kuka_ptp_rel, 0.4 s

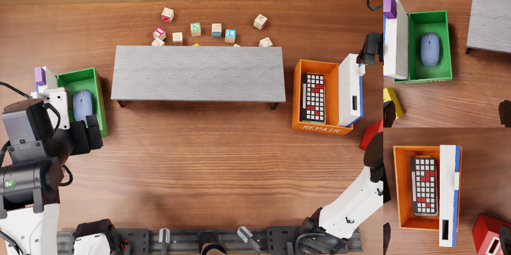R joints -24 117 127 -90 -7 -16, 390 -403 238, 21 5 -98, -13 -99 -8, 94. L joints 9 52 60 -58 2 2, 245 289 253, 63 7 -77, 11 -99 0, 93. Camera 24 27 902, 31 1 -95, -2 -100 -2

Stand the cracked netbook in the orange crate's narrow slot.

R: PTP_REL {A1 0.06, A2 -0.21, A3 -0.31, A4 0.13, A5 0.01, A6 0.06}
R: GRIP(94.2)
L: GRIP(94.2)
